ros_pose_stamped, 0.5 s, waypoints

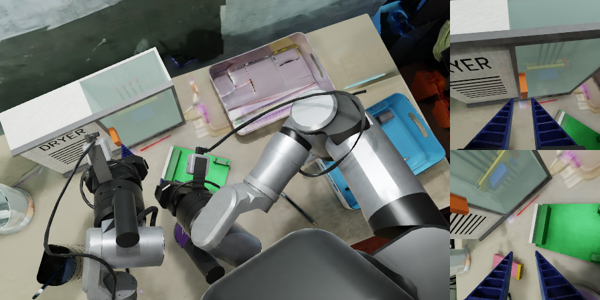R 364 22 116, 70 10 -71, -46 -70 -55, 35. L 472 84 189, 80 -18 -57, -22 -98 0, 28. Camera 172 -11 982, 21 -13 -97, -53 -85 0
right_pose: {position: {x: 0.3638, y: 0.0223, z: 0.1157}, orientation: {x: -0.859, y: 0.340, z: -0.334, w: 0.188}}
right_gripper: {position: 0.0353}
left_pose: {position: {x: 0.4721, y: 0.0841, z: 0.1888}, orientation: {x: 0.882, y: -0.097, z: 0.458, w: 0.052}}
left_gripper: {position: 0.0283}

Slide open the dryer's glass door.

right_pose: {position: {x: 0.4027, y: 0.0155, z: 0.1211}, orientation: {x: -0.757, y: 0.429, z: -0.393, w: 0.298}}
right_gripper: {position: 0.0342}
left_pose: {position: {x: 0.5086, y: 0.0875, z: 0.1598}, orientation: {x: 0.883, y: -0.096, z: 0.457, w: 0.053}}
left_gripper: {position: 0.0274}
